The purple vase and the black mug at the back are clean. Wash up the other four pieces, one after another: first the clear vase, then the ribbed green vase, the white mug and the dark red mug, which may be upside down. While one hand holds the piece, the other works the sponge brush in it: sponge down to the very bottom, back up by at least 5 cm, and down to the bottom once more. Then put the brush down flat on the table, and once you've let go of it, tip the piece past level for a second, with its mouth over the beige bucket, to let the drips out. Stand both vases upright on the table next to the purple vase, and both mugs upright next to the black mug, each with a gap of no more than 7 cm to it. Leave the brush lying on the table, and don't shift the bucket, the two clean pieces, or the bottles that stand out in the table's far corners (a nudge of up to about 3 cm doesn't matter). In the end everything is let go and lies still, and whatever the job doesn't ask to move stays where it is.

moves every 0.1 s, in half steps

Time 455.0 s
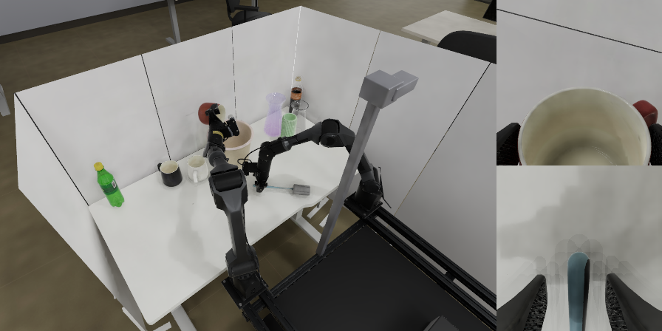C547 R511760460491600499504501600039 L467683495499500600524597500083

R515466496 L514494535510506527490
R518438496 L514496535512506528490
R515442496 L513494526509504521490
R513440495 L514494529510504524490
R515444496 L514492532512504528490
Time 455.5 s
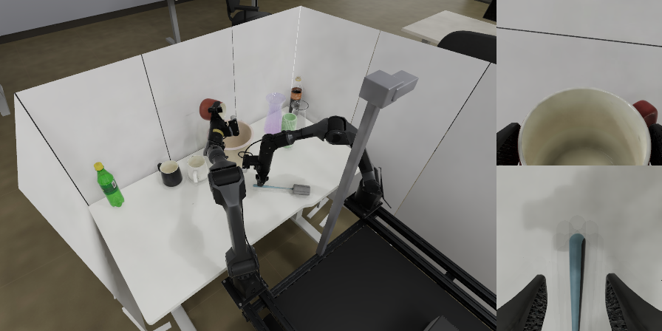C547 R512748461490599500504501600039 L468684501501496600510599504083

R516446494 L514492532514504529490
R513462495 L514492522509504521490
R512474494 L515492523511504525490
R511482495 L515492528515504528490
R511484495 L516492529515504530490
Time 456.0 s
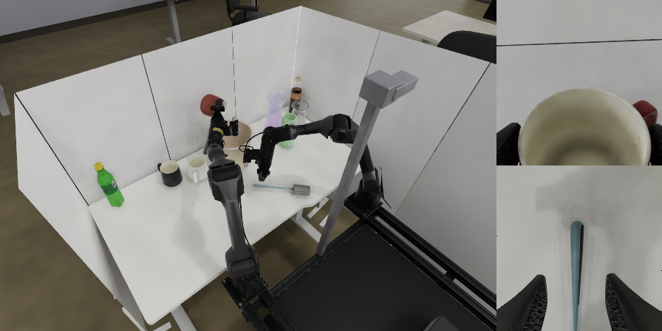C547 R513741461490600500504501600039 L468685507504490599495599510083

R509490494 L515492520513502524490
R506496495 L516490516511502523490
R506500495 L516488516511502523490
R506502495 L516488519513502524490
R506502495 L517490517514502525490
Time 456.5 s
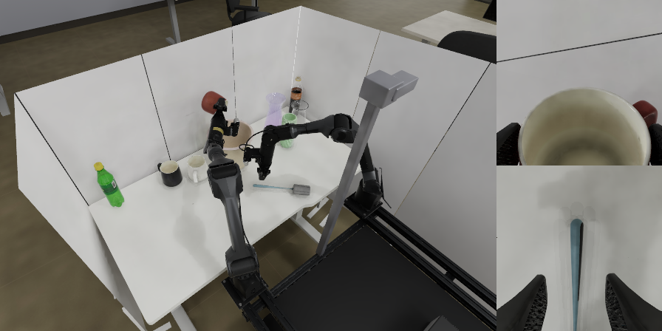C547 R513739461490600500504501600039 L469686511507485599482597516083

R506502495 L516490512512502518490
R506502495 L515490510510502517490
R505502496 L515488510510502517490
R503502495 L514486508508502513490
R502502497 L515488503506502509490
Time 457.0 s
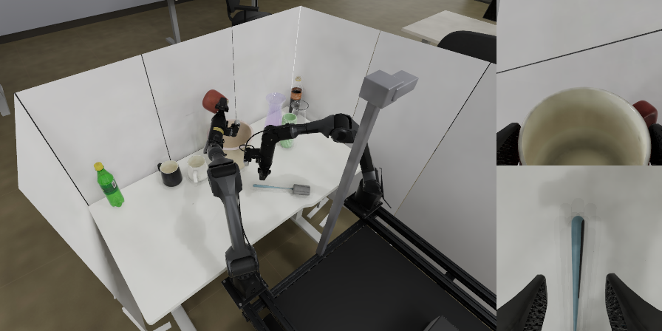C547 R514739461491600499503501600039 L469686513508482598474595520083

L514488500504502508490
L514488500505502506490
L514488500505502506490
L514488500504502505490
L512490501504502505490
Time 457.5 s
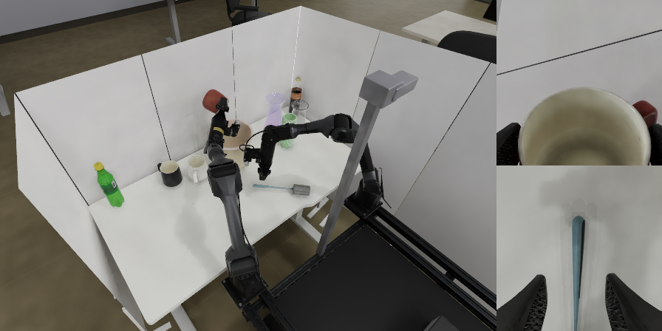C547 R514739460491600499503501600039 L469686513509481598474594520083

L512490501504502505490
L512490501504502505490
L512488501504502505490
L512488501504502505490
L512490501504502505490
L512492501
L510492500
L510494500
L510494500
L510494500
L510494500
L510494500
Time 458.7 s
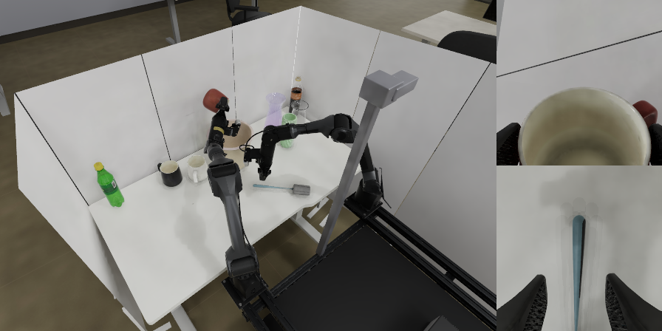C547 R514739460492600499503501600039 L470685513509480598473594521083

L508494499
L506496499
L503496500
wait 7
L496496495499500494490
L493496493497498490490
L482494480496494478490
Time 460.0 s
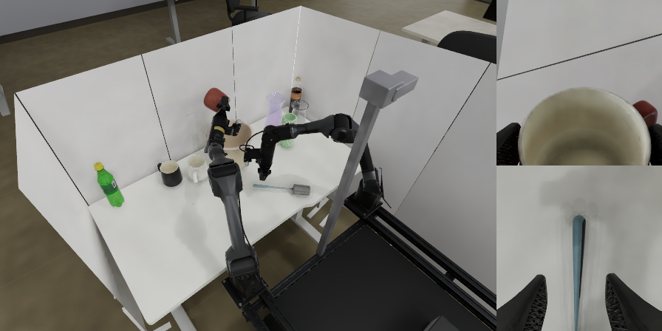C547 R514739460492600499503501600039 L471684513510480597472593522083

L473494469494490464490
L463500462490488451490
L460504459490488446490
L460510457490488446490
L459514454490488446490
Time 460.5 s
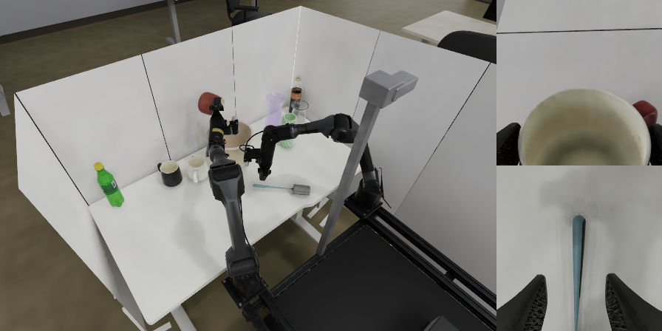C547 R514739460492600499503501600039 L466682504497483598500598518083

L456520451491488444490
L452524451491488444490
L448528448492486445490
L443532445492486445490
L440536443492484445490
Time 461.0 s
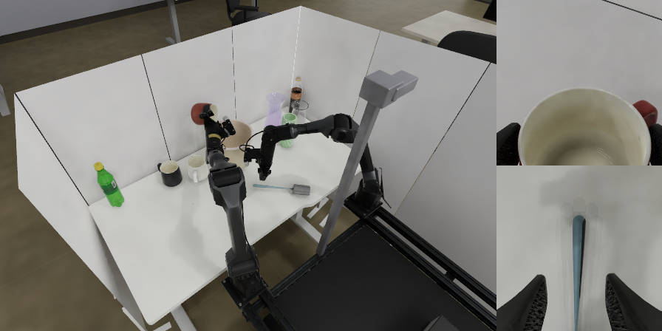C547 R514739460492600499503501600039 L459684496485489598530594515083

L437540440492484445490
L434544438493482448490
L433548435494482449490
L447540450495486462490
L447542450496486465490
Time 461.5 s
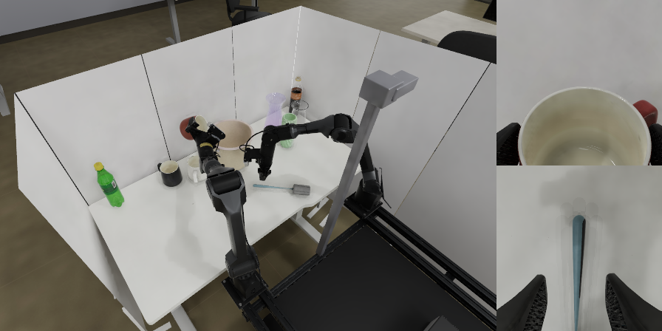C547 R514739460492600499503501600039 L447690483472499596557580518083

L443544445494484464490
L451542448496484465490
L447548443496484465490
L443552439497482463490
L447550443497482466490
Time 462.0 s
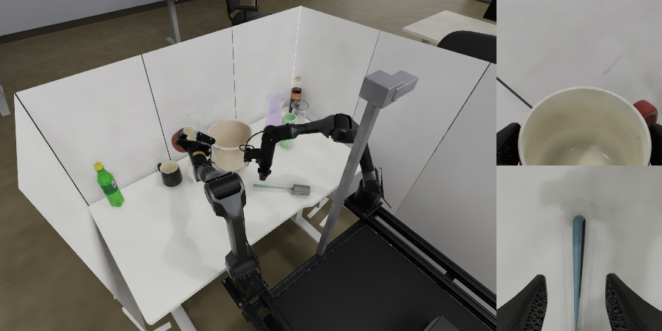C547 R514739460492600499503501600039 L438696473462507592571566524083

L449554441497482466490
L449556437496482465490
L454554440497482466490
L455558439497482466490
L456564437497482463490
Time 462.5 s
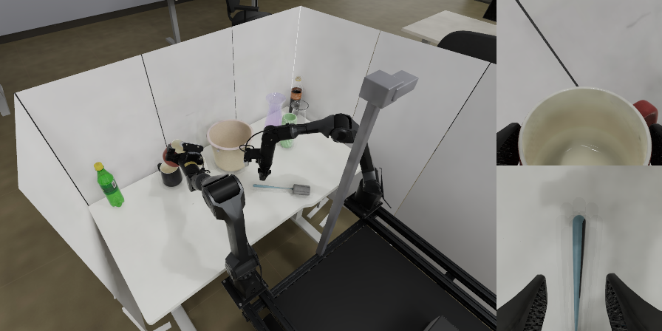C547 R514739460492600499503501600039 L429703463454515587579552533083

L462560443497484466490
L465566446498482464490
L466574444499482460490
L474566454499484467490
L476578458498484462490
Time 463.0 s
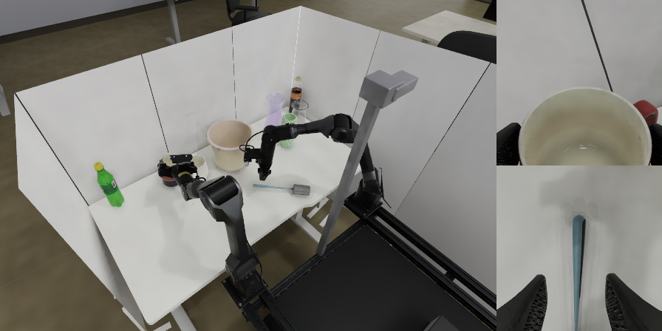C547 R514739460492600499503501600039 L421712452448525582584533544083

L478594462497484459490
L485586470497488463490
L489596477495488462490
L494602484496490460490
L495598487498490462490
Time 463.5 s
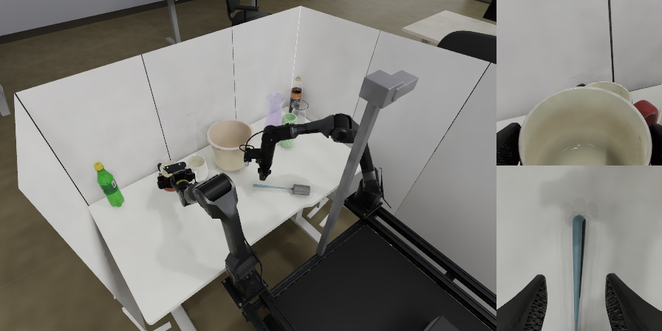C547 R514739460492600499503501600039 L419726449449536578586513550083

L497596488498492469490
L500586490499494477490
L501576491500494483490
L500566490499494484490
L499560487499494484490
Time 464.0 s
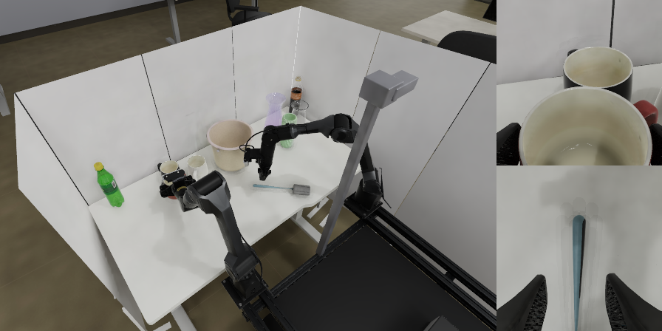C547 R514739460492600499503501600039 L419739450452541577586505551083

L500552486498494486490
L500546486498494489490
L499542484500494490490
L499542484499494492490
L500542483499494492490
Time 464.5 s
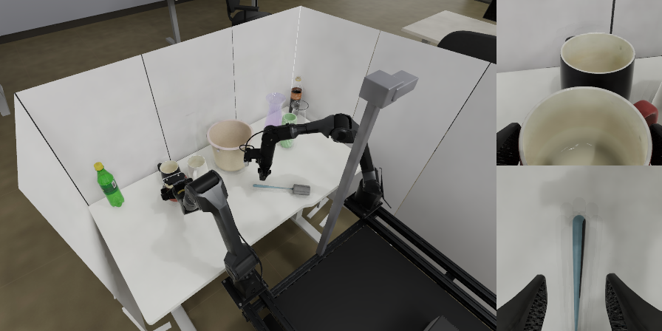C547 R514739460492600499503501600039 L419743450452542577585502552083

L500544483497494493490
L500538483497496493490
L503534482496496492490
L503530482496496492490
L503528482496496492490
L503528482496496492490
L503528482496496492490
L503528482496496492490
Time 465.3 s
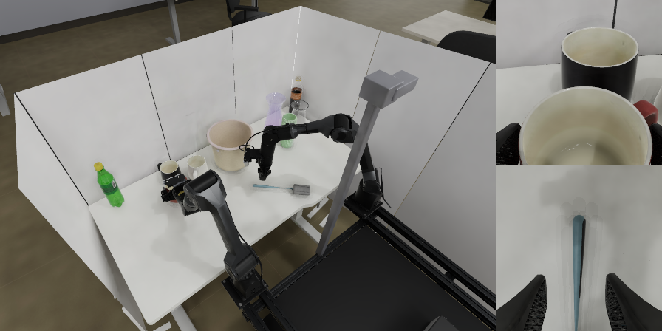C547 R514739460492600499503501600039 L419745450452541577585501552083

L503528482496496492490
L502524484496496495490
L501514488
L501514491
L500514493
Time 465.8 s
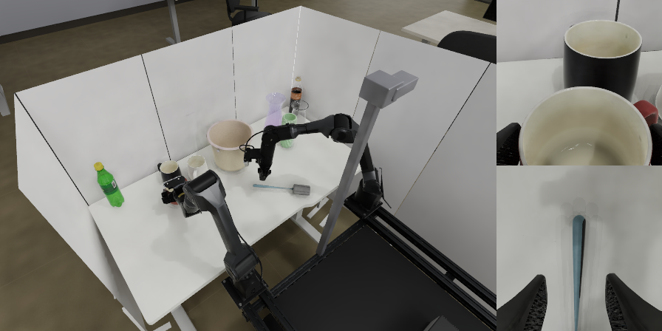C547 R514739460492600499503501600039 L419747449451542577585500553083

L500514493
L502512494
L502512494
L502514494
L502514494
L502512494
L502512494
L502514494
L502520494495500497517
L502526494495500497517
L502526494495500497513
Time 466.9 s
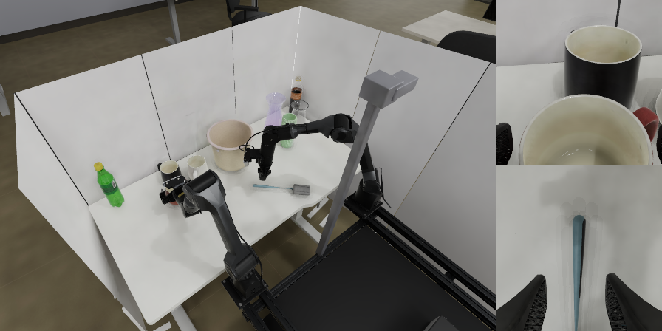C547 R514739460492600499503501600039 L419746449451540577584500554097

L503532492493500495500
L515532476490500493500
L522526462489500492500
L537516441487500491500
L548504429489500492500
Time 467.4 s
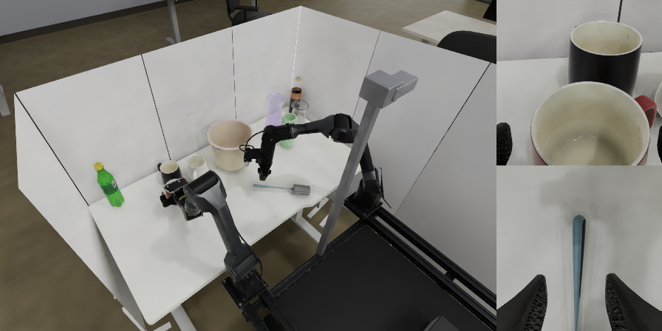C547 R514739460492600499503501600039 L421745444450541577584500555098

L555496423487502493500
L562482416489502492500
L568468408489502492500
L557474423487502491500
L543490440485502490500
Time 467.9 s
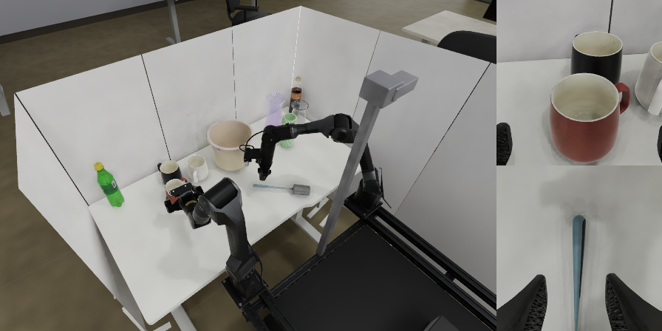C547 R514739460492600499503501600039 L431733430450540577584500554098

L522502466489500492500
L508506486493500495500
L503516492493500495500
L504522491492498494500
L506524492492500494500
L506524492492500494500
L504524491492500494500
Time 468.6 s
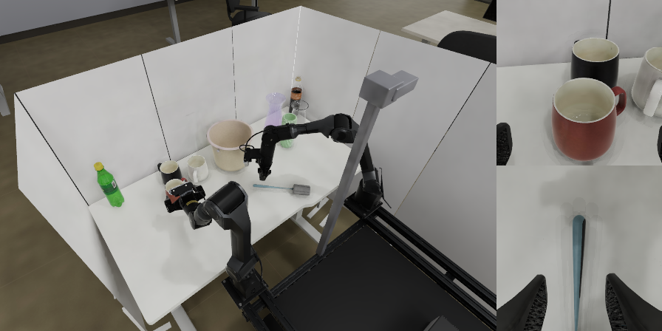C547 R514739460492600499503501600039 L432729428450539578584500554098

L506524492490500493500
L506524492490500493500
L506526492490500493500
L506526492490500493500
L506526492490500493500
L506526492490500493500
L506526492490500493500
